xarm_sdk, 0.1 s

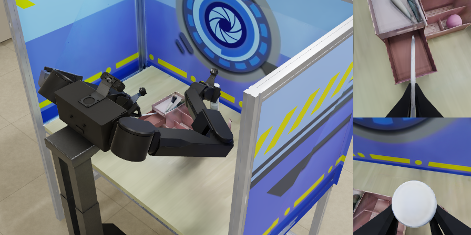R 622 -44 257, 80 13 -59, 16 -99 0, 38. L 388 207 136, 53 -19 -83, -34 -94 0, 5. Camera -744 -1095 1513, 57 53 -63, 69 -73 0
right.set_servo_cartesian([622.3, -43.6, 257.3, -179.7, -54.0, 8.8])
right.set_gripper_position(326)
left.set_servo_cartesian([388.2, 207.1, 135.8, -180.0, -34.0, -19.7])
left.set_gripper_position(44)

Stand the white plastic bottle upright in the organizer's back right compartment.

right.set_servo_cartesian([623.6, -8.5, 260.2, -179.6, -54.4, 5.2])
right.set_gripper_position(263)
left.set_servo_cartesian([388.1, 207.3, 136.1, -180.0, -34.0, -19.7])
left.set_gripper_position(0)
